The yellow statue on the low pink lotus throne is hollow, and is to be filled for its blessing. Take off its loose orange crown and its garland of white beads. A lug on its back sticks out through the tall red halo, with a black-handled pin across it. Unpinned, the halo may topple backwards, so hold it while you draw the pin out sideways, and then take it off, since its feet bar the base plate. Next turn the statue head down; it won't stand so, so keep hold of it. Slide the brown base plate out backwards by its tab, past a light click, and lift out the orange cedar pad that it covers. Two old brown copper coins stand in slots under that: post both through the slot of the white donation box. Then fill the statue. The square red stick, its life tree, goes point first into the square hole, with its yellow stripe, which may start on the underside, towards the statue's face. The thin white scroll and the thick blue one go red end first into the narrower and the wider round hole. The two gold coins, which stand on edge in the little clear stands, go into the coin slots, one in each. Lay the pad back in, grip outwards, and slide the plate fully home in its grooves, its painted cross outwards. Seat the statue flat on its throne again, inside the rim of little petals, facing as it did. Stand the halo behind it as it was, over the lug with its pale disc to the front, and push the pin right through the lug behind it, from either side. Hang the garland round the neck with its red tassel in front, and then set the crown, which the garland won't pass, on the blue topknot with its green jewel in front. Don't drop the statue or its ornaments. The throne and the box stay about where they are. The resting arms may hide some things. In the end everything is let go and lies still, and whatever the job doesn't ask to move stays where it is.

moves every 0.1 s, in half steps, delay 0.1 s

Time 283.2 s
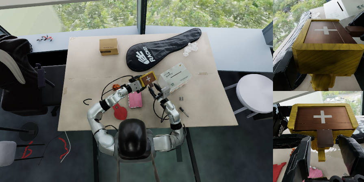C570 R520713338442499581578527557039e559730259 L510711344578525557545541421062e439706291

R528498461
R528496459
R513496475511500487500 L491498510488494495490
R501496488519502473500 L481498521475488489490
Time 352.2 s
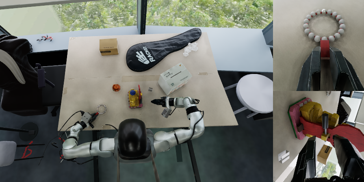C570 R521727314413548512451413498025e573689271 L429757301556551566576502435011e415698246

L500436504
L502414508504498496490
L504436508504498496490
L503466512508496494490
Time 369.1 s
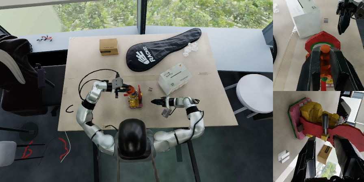C570 R521727314413548512451413498025e573689271 L491699326590541510510503401012e429695285

L516516503
L516516501
L514514501
L510512501
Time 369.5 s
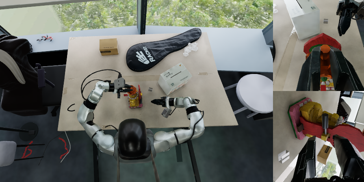C570 R521727314413548512451413498025e573689271 L493700327590541510510503401012e430696286

L504510502
L502508500
L502506502
L502506500
L502506500
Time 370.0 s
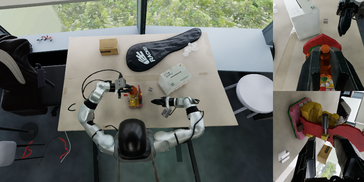C570 R521727314413548512451413498025e573689271 L494701327590541510510503401012e431696286

L500506502
L500504502e506508504
hold
hold
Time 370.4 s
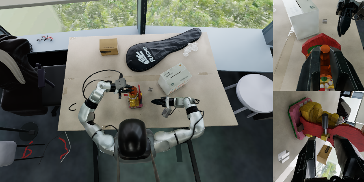C570 R521727314413548512451413498025e573689271 L494702327591541509510501401012e431697287

L498496502
hold
hold
hold
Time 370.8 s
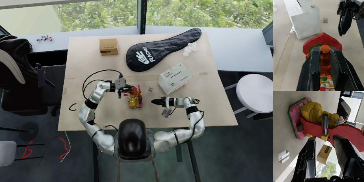C570 R521727314413548512451413498025e573689271 L494701327590541510510501401012e431697287

hold
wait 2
L502510500
L502520500498500502490
L502518500
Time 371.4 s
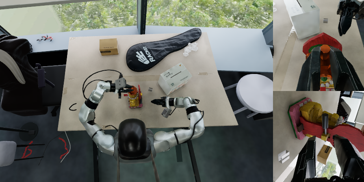C570 R521727314413548512451413498025e573689271 L494702327590542510510501401012e431698287

L502518500
L502520500
L500522500
L500516500
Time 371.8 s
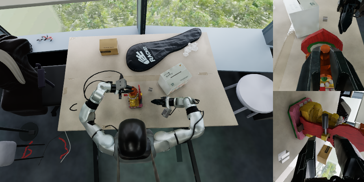C570 R521727314413548512451413498025e573689271 L494705327590542510510501401012e431699287

L500516500
L500520500
L500524500
L500518498
